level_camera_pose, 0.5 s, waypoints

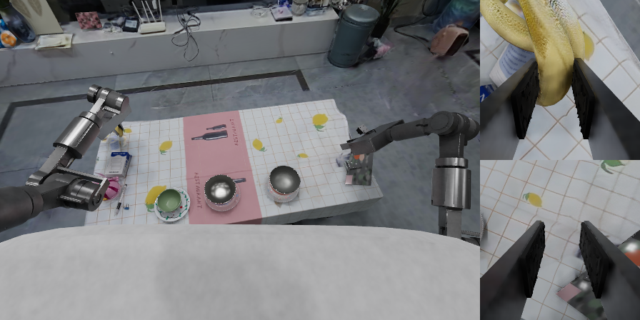R 408 718 493, -32 87 39, 85 7 53, 27. L -534 794 623, -27 92 28, 55 -9 83, 23. Base. Camera 883, 0 86 51, 100 0 0
R602680373468587539585507553027 L367698406473592528555491583023 B500500500

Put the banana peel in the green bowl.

R602680373469587539585507553028 L367694405473592527555491583000
